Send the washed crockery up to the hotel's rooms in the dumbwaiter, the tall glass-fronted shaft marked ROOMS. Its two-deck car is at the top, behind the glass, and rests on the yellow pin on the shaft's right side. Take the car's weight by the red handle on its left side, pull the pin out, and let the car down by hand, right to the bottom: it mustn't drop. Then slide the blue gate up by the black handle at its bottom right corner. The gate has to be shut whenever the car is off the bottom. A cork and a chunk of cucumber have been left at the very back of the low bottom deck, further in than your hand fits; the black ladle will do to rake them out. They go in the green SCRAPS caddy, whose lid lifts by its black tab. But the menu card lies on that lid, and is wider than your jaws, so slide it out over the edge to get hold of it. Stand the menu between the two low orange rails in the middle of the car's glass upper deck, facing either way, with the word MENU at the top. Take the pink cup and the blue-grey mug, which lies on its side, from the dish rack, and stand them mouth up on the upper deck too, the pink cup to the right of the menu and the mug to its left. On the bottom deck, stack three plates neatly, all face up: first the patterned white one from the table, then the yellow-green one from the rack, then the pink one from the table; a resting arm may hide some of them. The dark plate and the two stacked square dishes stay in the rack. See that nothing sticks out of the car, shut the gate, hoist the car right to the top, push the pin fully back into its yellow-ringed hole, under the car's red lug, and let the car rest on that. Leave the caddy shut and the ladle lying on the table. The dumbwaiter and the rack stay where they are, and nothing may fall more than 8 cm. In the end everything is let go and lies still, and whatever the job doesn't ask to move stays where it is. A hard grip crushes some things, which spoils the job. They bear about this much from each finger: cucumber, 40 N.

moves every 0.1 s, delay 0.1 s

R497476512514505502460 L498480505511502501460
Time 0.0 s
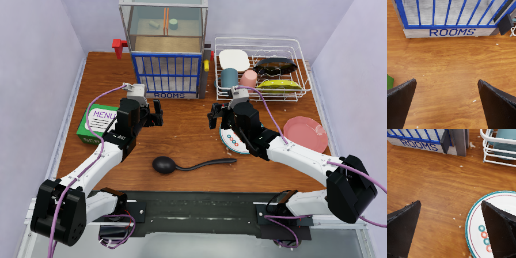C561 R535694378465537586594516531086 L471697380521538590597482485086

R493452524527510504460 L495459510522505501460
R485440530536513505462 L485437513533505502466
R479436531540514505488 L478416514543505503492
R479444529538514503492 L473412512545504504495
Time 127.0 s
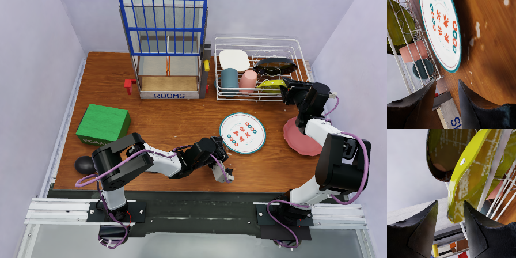C561 R602689412501530595500595470036 L539719358573548549460588474030

L497503499
L497503499
L501502500502499497500
L504502501503499494500
L505517500502500496500
L503532497500500500500
L503534498498500502500
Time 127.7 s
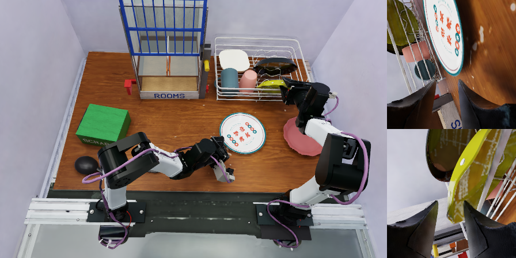C561 R602689412501530595500595470036 L541721359574544550463590476030

L504529500498500503500
L509513505
L515502509
L518501511
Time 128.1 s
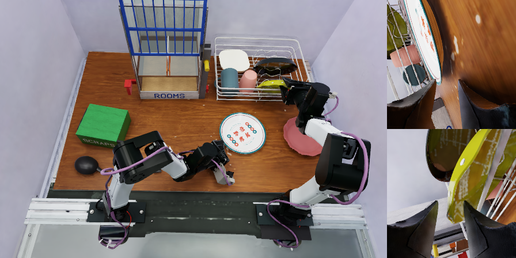C561 R602689412501530595500595470036 L543729360573546550461589475030

L518499512
L515498511499500500500
L512499510
L505502506
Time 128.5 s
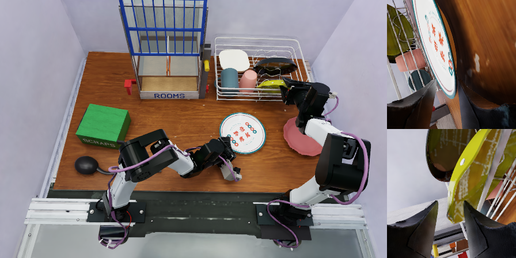C561 R602689412501530595500595470036 L549727363574544551463590476030

L502503504
L499502503
L499502503
L499502503
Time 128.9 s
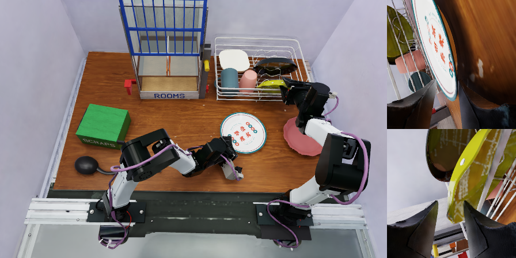C561 R602689412501530595500595470036 L550727364574545551462589476030

L499502503
L499502502
hold
hold
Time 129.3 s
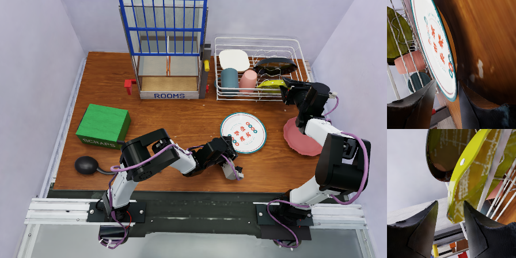C561 R602689412501530595500595470036 L550727364573546550461589475030

hold
hold
hold
hold
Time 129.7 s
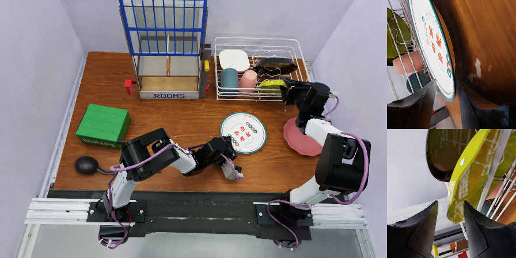C561 R602689412501530595500595470036 L550728364573546550461589475030

L501499500500500499470
L501499500500500499470
L501499500500500499482
L501497501500499499495
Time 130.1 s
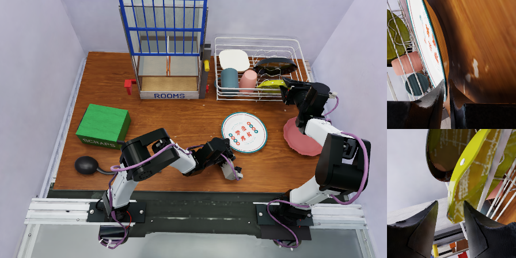C561 R602689412501530595500595470036 L550728364573547549460588474006

L501496501501499499495
L501496501501499499495
L493493504500493502495
L485490506498487505495
L475471505499481502495
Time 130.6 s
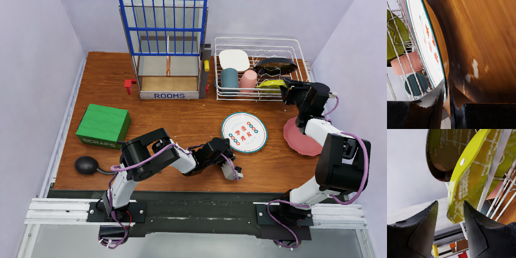C561 R602689412501530595500595470036 L550729364572548550461588473006

L466451501501477499495
L444449492502475499495
L426456485503474499495
L410473482502474501495
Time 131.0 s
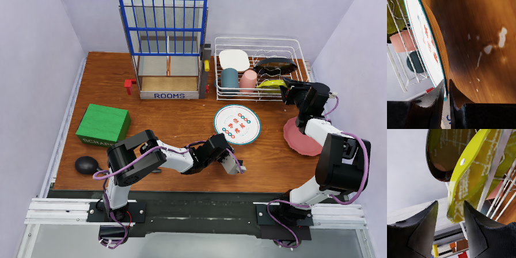C561 R602689412501530595500595470036 L538716364561547564468588465005

L403486484500473503495
L406489489501474502495
L409486495502475500495
L412486507504476498495
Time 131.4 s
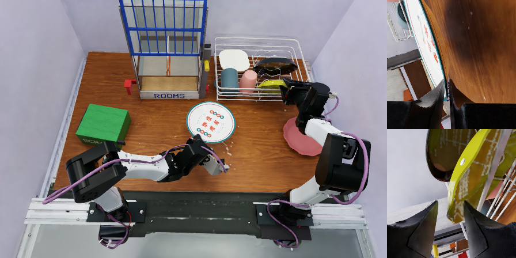C561 R602689412501530595500595470036 L513711359546548575475587458005

L412489517504476497496
L419498527504478499495
L428506532503480501496
L452511528501486503496
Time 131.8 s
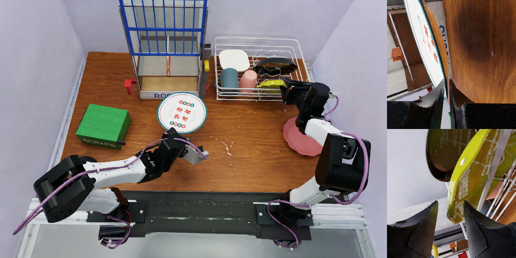C561 R602689412501530595500595470036 L490708366530545584489589456005

L473511522501493504496
L493507512501499503496
L500501506502502502496
L502494503504502500496
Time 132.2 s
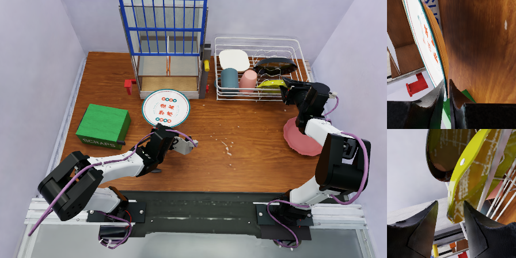C561 R602689412501530595500595470036 L480714372518549585490587452005

L502492503504501500496
L501492502504501500496
L500493502504500500496
L499493502504500500496
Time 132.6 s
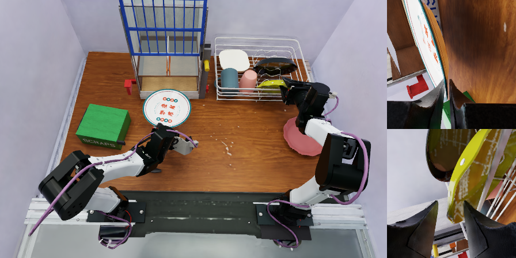C561 R602689412501530595500595470036 L481713373520548585490587453005

L499495501503500500496
L498497500
L497500499
L497501498
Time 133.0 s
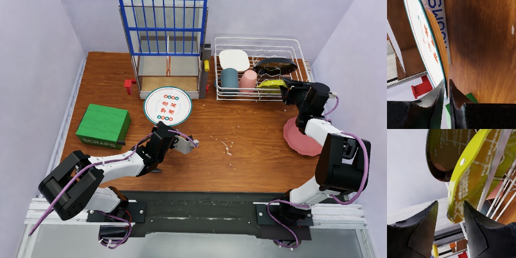C561 R602689412501530595500595470036 L481711374521546586490589455005

L496501498
L497501498
L498500499
hold
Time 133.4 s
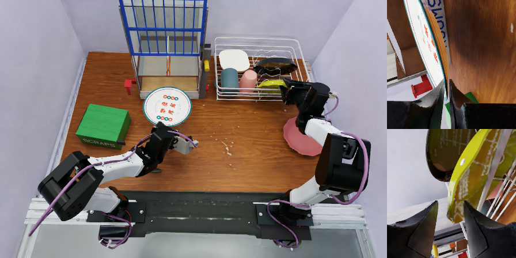C561 R602689412501530595500595470036 L481711373520546587490589456005

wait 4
L502502502499500499496
L504502505
L504502505
L504501505
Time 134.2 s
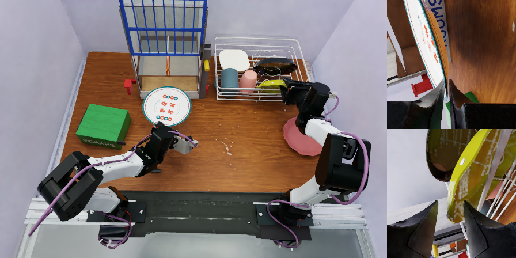C561 R602689412501530595500595470036 L480712373520546587490589455005

L505500505
L505499505
L505499504
L506499504
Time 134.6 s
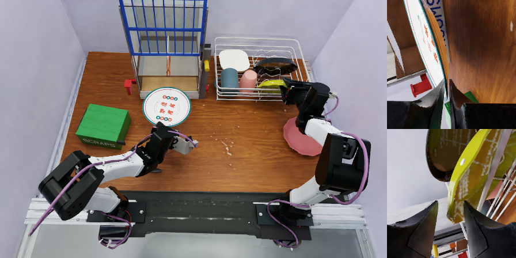C561 R602689412501530595500595470036 L480712373519546587489589455005

L507496511500506499496
L509493519501510499496
L507490529501510499496
L507489535502510500496
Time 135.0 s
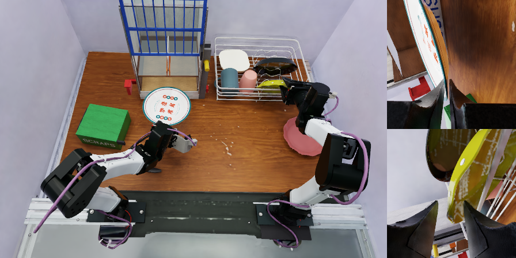C561 R602689412501530595500595470036 L480713376521548585489588454005

L507490542502509500496
L507491547502508500496
L508490550502506500496
L508490552502506499496
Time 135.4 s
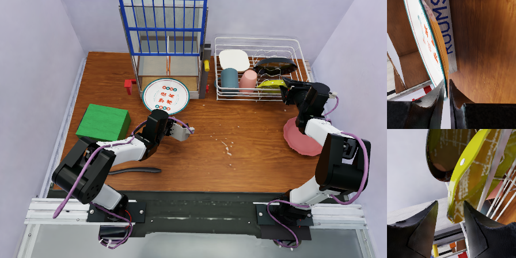C561 R602689412501530595500595470036 L478712391522549584487587453005

L509489551503505499496
L508491549503505499496
L508494544503505499496
L506495542503504499496
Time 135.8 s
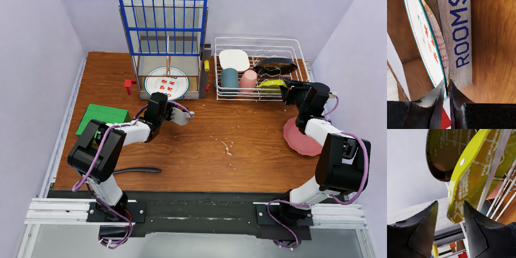C561 R602689412501530595500595470036 L478711405522548585487588454005

L506498535503504499496
L507500529503504499496
L507503521502504499496
L507504516502504499496
